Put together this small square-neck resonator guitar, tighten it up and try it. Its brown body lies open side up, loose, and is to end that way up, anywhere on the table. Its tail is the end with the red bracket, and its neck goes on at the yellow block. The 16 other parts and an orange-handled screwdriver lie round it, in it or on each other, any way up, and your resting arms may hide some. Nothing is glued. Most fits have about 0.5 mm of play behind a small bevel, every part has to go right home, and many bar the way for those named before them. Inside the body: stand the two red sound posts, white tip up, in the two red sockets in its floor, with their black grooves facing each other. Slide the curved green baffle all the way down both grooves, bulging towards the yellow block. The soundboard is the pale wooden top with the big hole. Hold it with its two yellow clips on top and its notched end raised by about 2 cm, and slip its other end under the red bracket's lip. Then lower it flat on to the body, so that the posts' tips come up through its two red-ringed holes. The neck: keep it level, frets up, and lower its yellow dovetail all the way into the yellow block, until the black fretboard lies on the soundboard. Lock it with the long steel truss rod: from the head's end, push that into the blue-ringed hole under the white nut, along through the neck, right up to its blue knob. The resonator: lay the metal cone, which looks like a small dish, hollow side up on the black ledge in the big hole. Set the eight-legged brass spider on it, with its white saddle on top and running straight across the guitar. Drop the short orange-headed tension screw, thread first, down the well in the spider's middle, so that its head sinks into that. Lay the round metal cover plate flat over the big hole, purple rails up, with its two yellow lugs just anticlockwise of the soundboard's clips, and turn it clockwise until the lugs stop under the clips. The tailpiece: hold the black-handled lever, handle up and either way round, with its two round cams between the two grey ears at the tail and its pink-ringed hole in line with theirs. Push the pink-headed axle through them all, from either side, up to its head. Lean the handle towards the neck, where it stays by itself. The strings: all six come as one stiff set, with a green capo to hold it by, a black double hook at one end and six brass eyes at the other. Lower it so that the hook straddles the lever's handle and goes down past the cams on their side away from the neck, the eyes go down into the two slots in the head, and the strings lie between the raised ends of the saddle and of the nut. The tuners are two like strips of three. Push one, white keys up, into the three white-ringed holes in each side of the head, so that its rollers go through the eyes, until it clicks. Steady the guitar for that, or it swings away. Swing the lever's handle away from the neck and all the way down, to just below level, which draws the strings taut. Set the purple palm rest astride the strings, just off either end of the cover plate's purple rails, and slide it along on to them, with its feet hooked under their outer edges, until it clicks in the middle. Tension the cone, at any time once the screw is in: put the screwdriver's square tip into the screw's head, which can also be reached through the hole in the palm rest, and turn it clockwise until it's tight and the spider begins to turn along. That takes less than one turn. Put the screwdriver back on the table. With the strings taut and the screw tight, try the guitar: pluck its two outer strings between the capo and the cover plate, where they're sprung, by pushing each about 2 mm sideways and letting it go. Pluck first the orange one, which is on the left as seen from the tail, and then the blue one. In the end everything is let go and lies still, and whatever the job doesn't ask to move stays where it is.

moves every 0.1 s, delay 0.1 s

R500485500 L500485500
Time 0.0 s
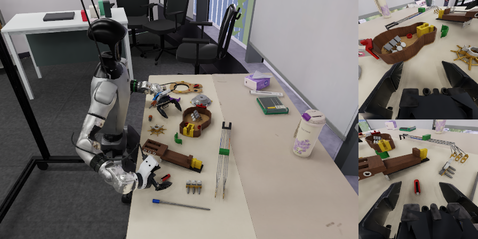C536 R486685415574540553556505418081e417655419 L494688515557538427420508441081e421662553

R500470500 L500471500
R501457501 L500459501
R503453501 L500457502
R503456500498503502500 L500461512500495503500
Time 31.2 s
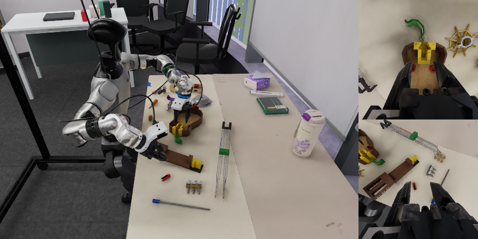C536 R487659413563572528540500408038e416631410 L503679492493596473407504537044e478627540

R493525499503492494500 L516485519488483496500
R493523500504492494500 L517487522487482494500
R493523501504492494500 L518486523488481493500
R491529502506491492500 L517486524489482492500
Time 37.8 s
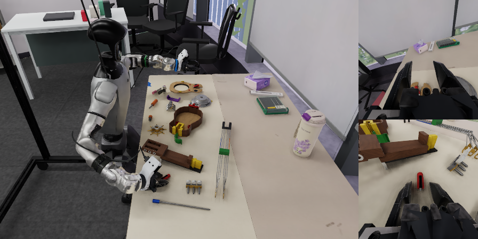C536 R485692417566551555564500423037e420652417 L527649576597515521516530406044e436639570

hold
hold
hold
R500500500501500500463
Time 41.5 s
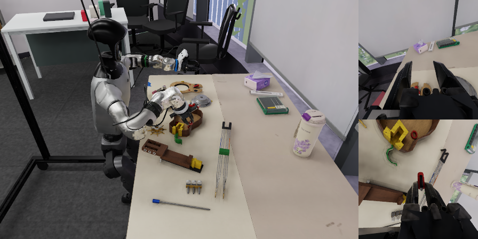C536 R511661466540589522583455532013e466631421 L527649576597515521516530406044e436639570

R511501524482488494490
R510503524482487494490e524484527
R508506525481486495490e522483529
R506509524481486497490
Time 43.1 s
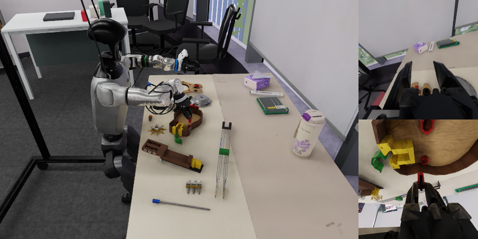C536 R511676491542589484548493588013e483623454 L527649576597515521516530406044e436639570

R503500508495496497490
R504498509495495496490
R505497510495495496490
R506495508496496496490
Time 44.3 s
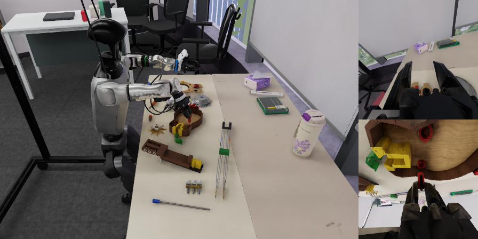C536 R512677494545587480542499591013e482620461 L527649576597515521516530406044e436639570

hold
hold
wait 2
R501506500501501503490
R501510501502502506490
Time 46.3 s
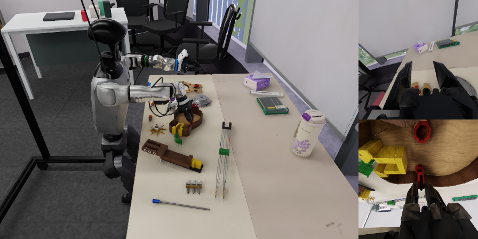C536 R513683494538591481543500590013e482624462 L527649576597515521516530406044e436639570

hold
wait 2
R500502500
R500503500
R500503500
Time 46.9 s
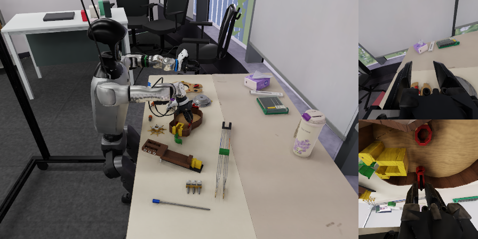C536 R513684494537591481544501590013e482624462 L527649576597515521516530406044e436639570

R501502500
R500503500
R501503500
R500504501
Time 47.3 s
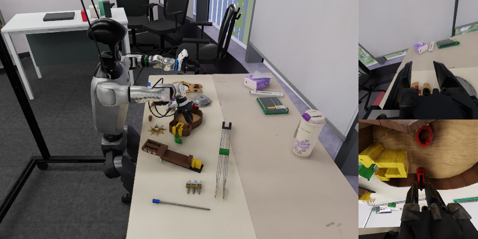C536 R513685494537591482544500590013e482625462 L527649576597515521516530406044e436639570

R501504500
R501505500
R501507500
R501506500
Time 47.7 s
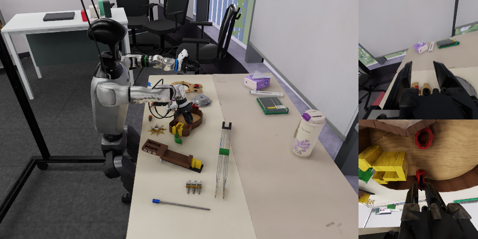C536 R513687494537591482544500590013e482626462 L527649576597515521516530406044e436639570

R501504500
R500500500
hold
hold
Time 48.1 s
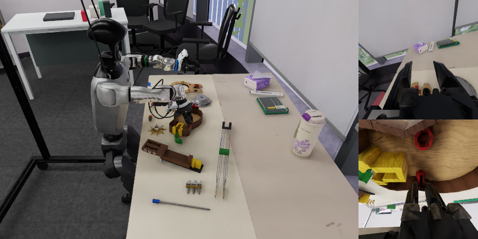C536 R513687494537591481544501590013e482626463 L527649576597515521516530406044e436639570

hold
R500500500500500500516
R500500500500500500516
R501500500500500500513
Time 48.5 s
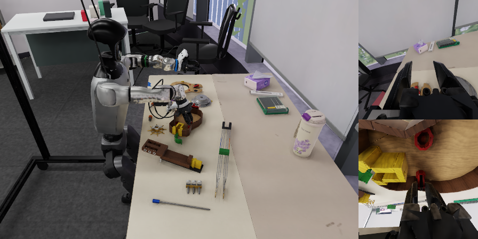C536 R512687494537591482544501590026e482626463 L527649576597515521516530406044e436639570

hold
hold
hold
hold
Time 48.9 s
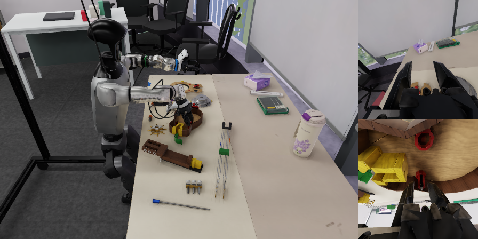C536 R513687494537591481544501590027e482626463 L527649576597515521516530406044e436640570

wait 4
R496488501501501500500 L497514504496494503484
R492476502 L493528508492489506484
R497472496506505498500 L490540510489485509490
R503478489510509497500 L490542510488485510500
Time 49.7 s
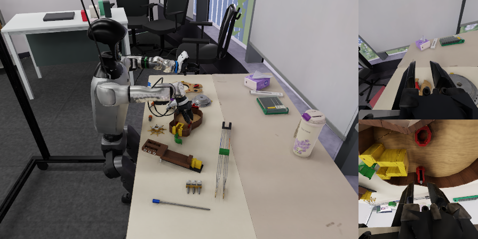C536 R512681494538591483545498589027e482623459 L525655578593520530525524406029e436642569

R511484480514513496500 L489543511488484511500
R514487479516514495500 L489542512489484511500
R515489477517515495500 L488543511489484510500
R515489478517514495500 L488543511489484510500
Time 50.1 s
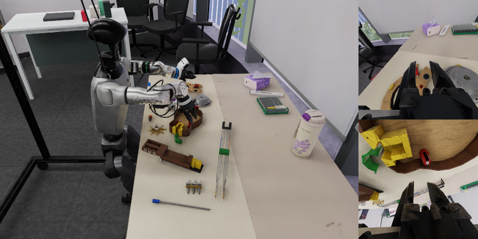C536 R517677485541591490560481578027e482621449 L521669583583535543541516410028e437647566

R513488479517514494500 L488543511488484510500
R512487480518513493500 L489543510488484511500
R511487481518513493500 L493529505492490508500
R511486481518513493500 L496516501496496504500
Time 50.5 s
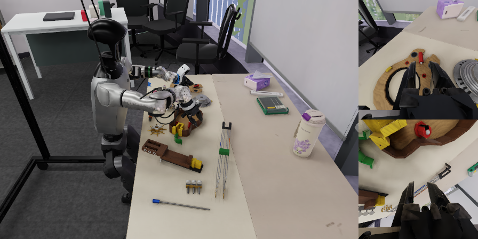C536 R522674475547588500570463561027e479622438 L518682587569549552556509417028e440651563

R510486483519513493500 L499505498
R510485483519512492500 L500503497
R509485484519512492500 L500503497
R509484485519512491500 L500503497
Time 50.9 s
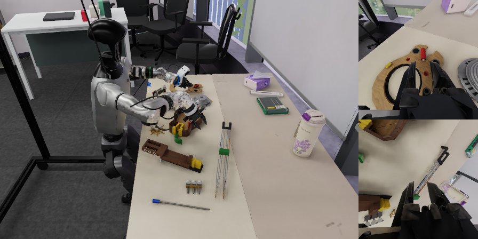C536 R525670468555583510575446539027e474624429 L517683587569550553556509418028e440652563

R509483485519512491500 L500503497
R509482485519512491500 L500502498
R509481484519511490500
R508480483519511490500
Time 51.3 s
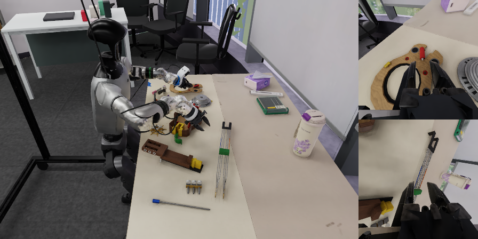C536 R528667461564575517573434515027e468626422 L517684586569550552556509417028e440652563

R508478480518512488500
R507476479517512488500
R507474476516513487500
R506472473515513486500
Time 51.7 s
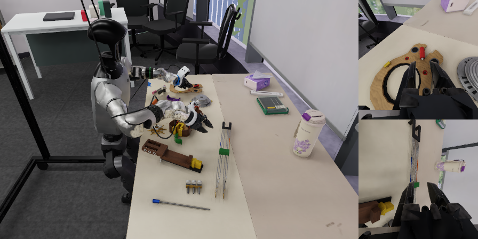C536 R530661451576563518565424490027e461628416 L517684586569551552556509417028e440652563

R505471472514513485500
R504469470513514485500e479502489
R502469471514513485500e480502491
R502467471514513484500
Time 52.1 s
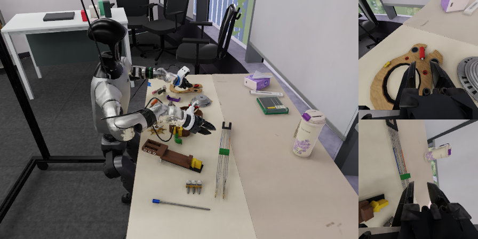C536 R531655440587549512550419468027e454628412 L517684586569551552556509417028e440652563

R502467473515513484500
R502471477516512485500
R501478478518511488500
R501482479519510489500
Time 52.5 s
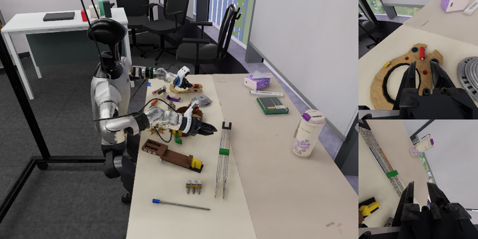C536 R531648431594533505531420448027e448628410 L517684586569551552556509417028e440652563

R501486481520510490500
R501489482520510490500
R500493483521509491500
R499497483522509492500
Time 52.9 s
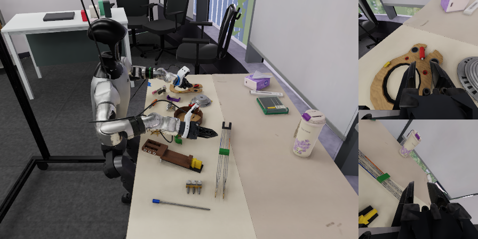C536 R531647424597524499516433428027e444631410 L517684586569551552556509417028e440652563

R499498481522509493500
R498499481521510493500
R497501481519510494500
R497502483517508495500
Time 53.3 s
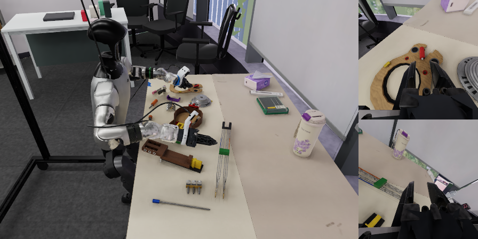C536 R531649417598519492502452413027e442635410 L517684586569551552556509417028e440652563

R497502486514507496500
R498499491509504497500
R498499494507503497500
R498500494506503498500
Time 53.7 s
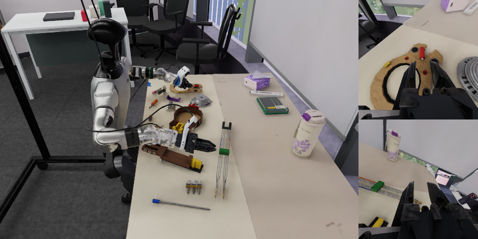C536 R530650413598517488495463407027e440638410 L517684586569551552556509417028e440652563

R497501493507504498500
R497501493507504498500
R497501493507503498500
R498501493507503498500
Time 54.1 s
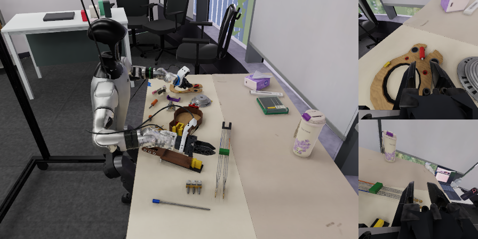C536 R529652411597517485490470405027e439640410 L517684586569551552556509417028e440652563

R499499496505502498500
R499499499503501499500
R499498500
R499497500
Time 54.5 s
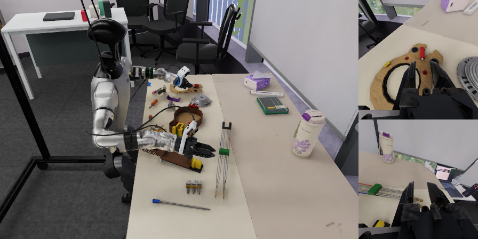C536 R529652410597517483488474404027e439641411 L517684586569551552556509417028e440652563

R499497501
R499498501
R499498501
hold
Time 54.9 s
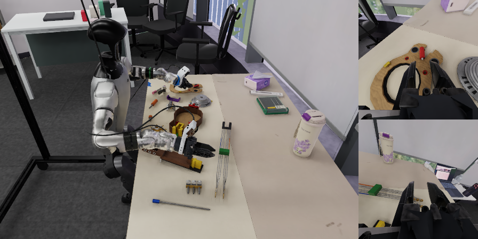C536 R529652410597516483488474404027e439641410 L517684586569551552556509417028e440652563

hold
hold
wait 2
L506504504
L511508507
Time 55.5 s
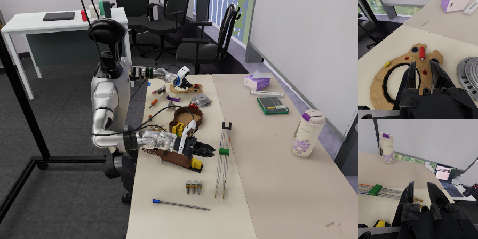C536 R529652410597516483488474404027e439641410 L518684586569551551555508417028e441652562

L511509508
L509507509
L508505508
L508504507
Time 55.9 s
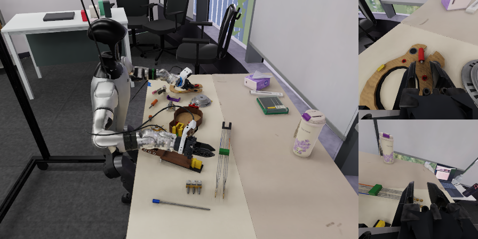C536 R529652410597516483488474404027e439640410 L521687589569551551556508417028e444652561

L507504506
L504502504
L504502504
L506502504
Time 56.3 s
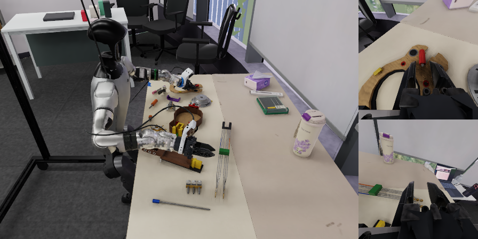C536 R529652410597516483488474404027e439640410 L523689590569551551556508417028e447652560

L507502505
L505501504
L503500502
L502499501
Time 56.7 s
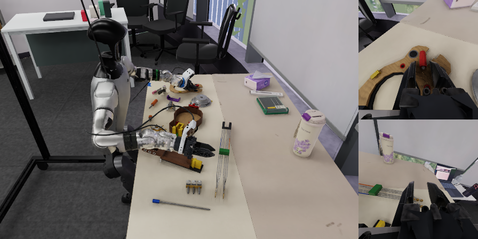C536 R529652410597516483488474404027e439640410 L524690591569551552556508418028e449652560

L502498500
L502498500
L502498500
L502498500
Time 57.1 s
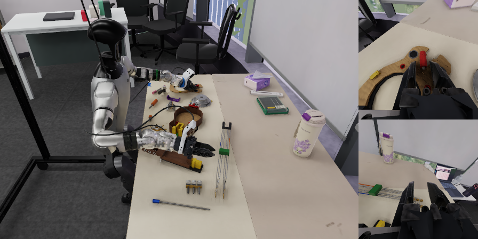C536 R529652410597516483488474404027e439640410 L524690591569551552556509417028e449652559

hold
hold
hold
hold
L500500500500501500472
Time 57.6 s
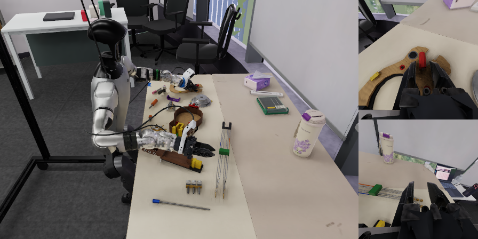C536 R529652410597516483488474404027e439640410 L524689591569551552556509417028e449652559

L500500500500501500472
L500500500500500500485
L499500501500500500487
L499500501500500500487
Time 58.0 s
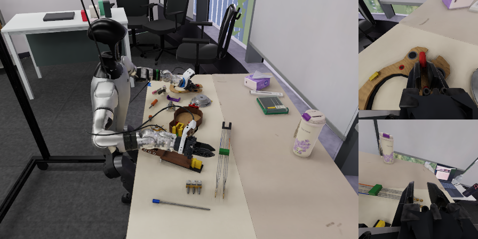C536 R529652410597516483488474404027e438640410 L525689591569551551555509417014e449652560

L500500500500500500487
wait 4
R499501511506494501500 L500488500503502499490
R497502523512489503500 L501476500505504499490
R495502531516486504500 L504470497510508498490
R494501534517485504500 L506473494513511497490
R493501534517484504500 L507477490515513497490
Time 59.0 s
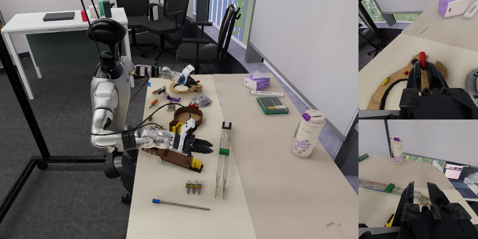C536 R527653418598522500503490401027e437640410 L525681591574544551549516414014e447649562

R492501534517484504500 L508477488516515496490
R491500533517484504500 L509477483515517496490
R489500534517483504500 L508479480515517496490
R488500533517483503500 L509480476514518496490
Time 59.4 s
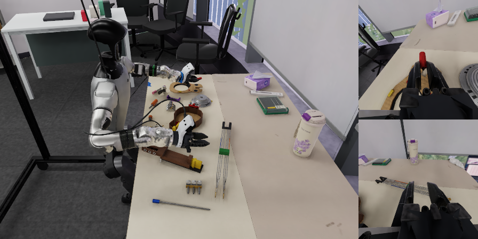C536 R524652429594523523521509403027e436640410 L528674586584533543533531411014e444647565

R487500533517483503500 L508482473513518496490
R487500532518484503500 L507483471513519496490
R487500532518484503500 L507484468512519496490
R486501531518484503500 L506485466511520497490
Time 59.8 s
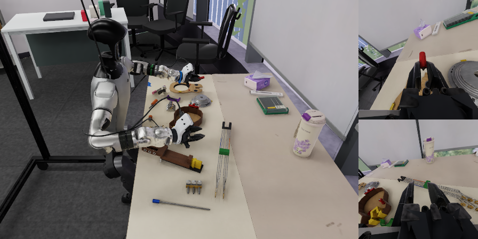C536 R520652440587519545539529413027e436642410 L531668577593524527515544411013e442645566

R486501531517483504500 L505487464510520497490
R487502531518483504500 L503488463510520497490
R487501531518484504500 L502490461509521497490
R487503530519484504500 L501490461509521497490
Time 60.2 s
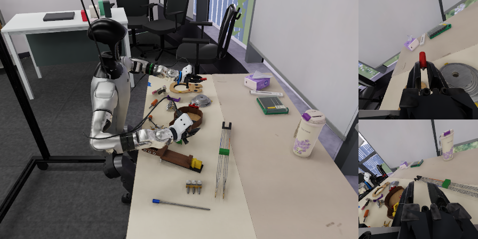C536 R516651450576510564554546429027e437645412 L532664564598519506494554416013e442643567

R487502530518484504500 L500490460508521497490
R488503531518483504500 L499489459508521496490
R488503532518483504500 L498488458507521496490
R489503532518483505500 L496489458507521496490
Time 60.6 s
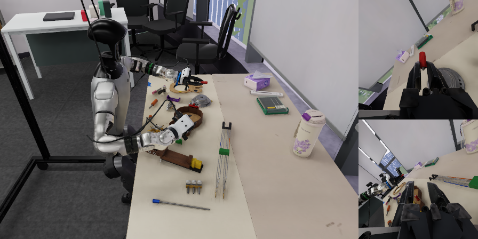C536 R513651460563497578564559451027e439649414 L531662550597517483476561425013e442642567

R488503533517483506500 L494490458507521496490
R488503535517482506500 L493490459507521496490
R488504536516481506500 L492490459507522496490
R488504538516481506500 L491490460507521496490
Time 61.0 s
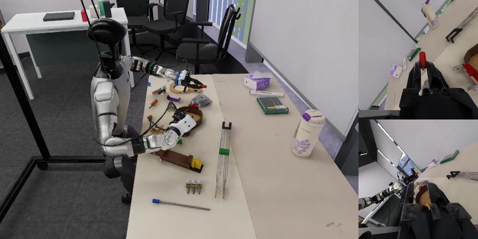C536 R510651470547483587568569477027e444654419 L529660535590516460460568439013e444641567

R487504539515481507500 L490491461507521496490
R490504528510487505500 L489491462507521496490
R493503515504492503500 L489491463507521495490
R496502506501496501500 L488492465508520495490e508504496
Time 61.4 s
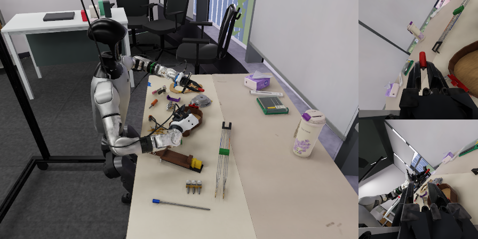C536 R507652479535474590567574495027e449657423 L525657522578517439450575457013e447641567

R497500506501497501500 L488493467508520495490
R497500505 L488491469508519495490
R497500505 L488488470508519493490
R497499505 L487493472509519494490
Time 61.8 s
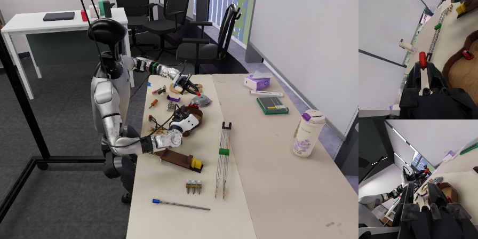C536 R507652479534474590566575496027e449657423 L520655510562520424447582478013e450641565

R498499503 L488493473509519494490
R499499502 L489493475510518494490
L489494476510518494490
L489494477511517493490
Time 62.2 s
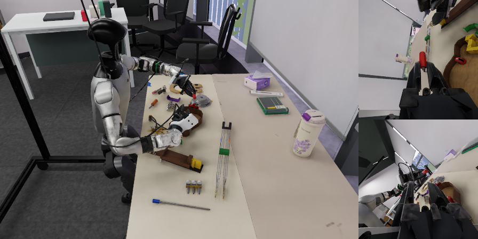C536 R506652480533474591566575498027e449657423 L516653501545527415451587502013e455640563

L490494480511516493490
L494495487507510495490
L496496489506509496490
L497495489506508496490
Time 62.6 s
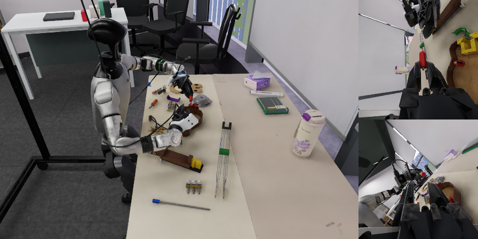C536 R506652480533473591566575498027e449657423 L513652496533535412458589519013e460638561

L497493489506509495490
L498495493504506496490
L499495493504506496490
L499494492504506496490
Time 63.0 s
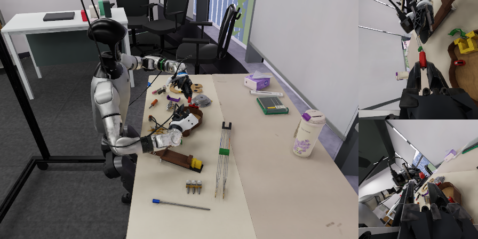C536 R506652480533473591566575498027e449657423 L511651493527540413465589530013e462636559

L499493491504506496490
L498494492505506496490
L499494494503505497490
L500495496501503498490
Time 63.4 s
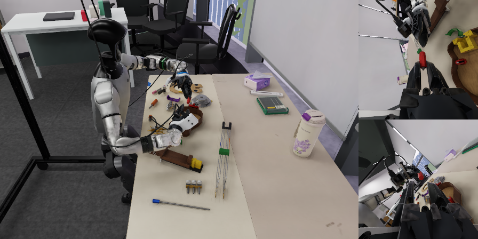C536 R506652480533473591566575498027e449657423 L510650491522545414472588539013e465635558

L501496498
L502495498
L502494498
L502494498
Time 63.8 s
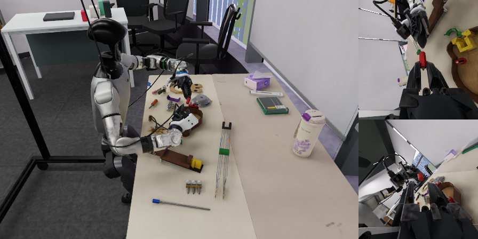C536 R506652480533473591566575498027e449657423 L510651490522546414472588539013e465635558

L501495498
L501495499
L501496499
L501497499
